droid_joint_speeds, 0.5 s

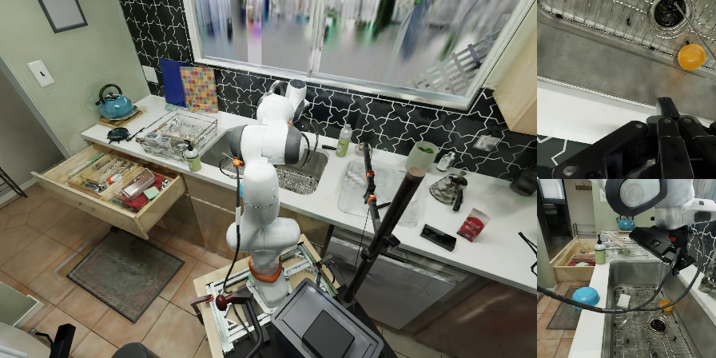R joints -21 4 -19 -111 14 136 -19, 528 -396 427, 33 -13 -94, 48 88 5, 0. Camera -439 200 1169, 65 -32 -69, -44 -90 1

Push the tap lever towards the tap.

[-0.41, 0.61, 0.29, 0.54, 0.94, 0.34, -1.06, 1.00]
